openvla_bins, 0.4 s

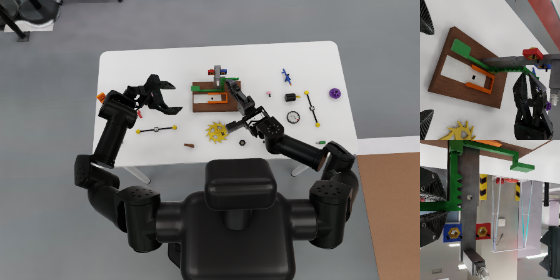R 80 -255 1257, -52 -80 29, -4 -31 -95, 14. L -123 -184 1269, 76 -8 64, 35 89 -30, 95. Camera 1250, -1 -30 -95

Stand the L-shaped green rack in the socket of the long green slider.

128 129 131 128 128 128 0 128 128 128 128 128 128 255
